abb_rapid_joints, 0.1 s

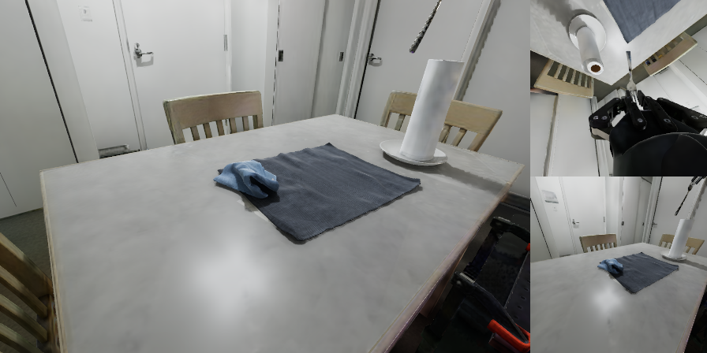R joints -18 -34 -11 -145 3 153 11, 463 -251 474, 63 -22 -75, 60 74 29, 23. Camera 188 516 310, 67 -58 -46, -64 -77 5
MoveAbsJ [-18.5,-33.6,-11.1,-145.0,3.3,152.9,10.8], vmax, fine, tool0;
g_MoveTo 22.6;

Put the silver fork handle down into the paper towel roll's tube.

MoveAbsJ [-18.8,-29.0,-14.4,-137.9,-2.4,148.7,-0.6], vmax, fine, tool0;
g_MoveTo 0.0;
